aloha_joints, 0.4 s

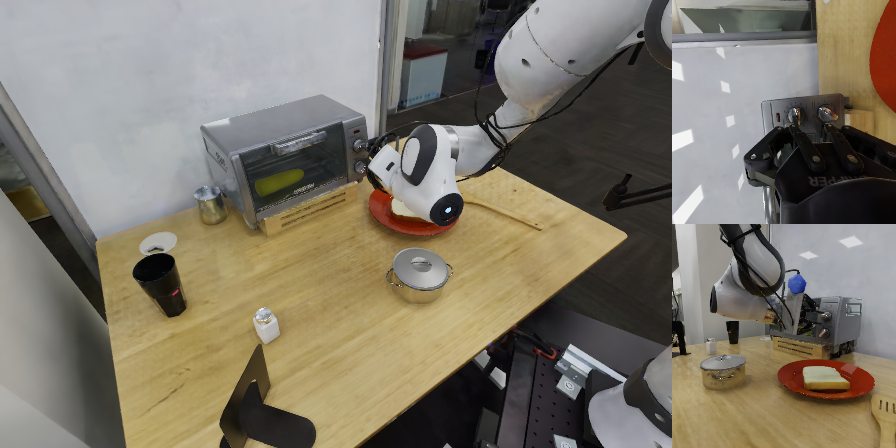R joints -16 23 -3 -122 -156 132 79, 666 -302 170, 78 -61 -17, -11 14 -98, 34. Camera 324 431 615, 39 -65 -65, -86 -51 0
[-0.287, 0.395, -0.061, -2.132, -2.723, 2.307, 1.381, 0.39]

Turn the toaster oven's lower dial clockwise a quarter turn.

[-0.238, 0.380, -0.101, -2.192, -2.731, 2.276, 1.053, 0.39]
